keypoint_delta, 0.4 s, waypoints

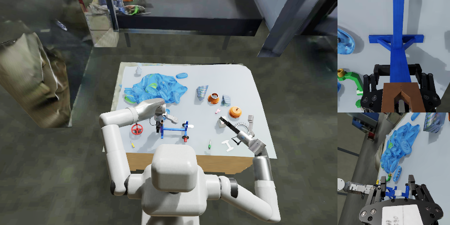R 357 1007 549, -57 19 80, 51 84 17, 40. L -70 1165 576, -5 100 1, -5 1 -100, 64. Camera 1243, 1 86 51, 100 -1 0

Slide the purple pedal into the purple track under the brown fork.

R500500500502504501498496499 L499514500501499502501500493
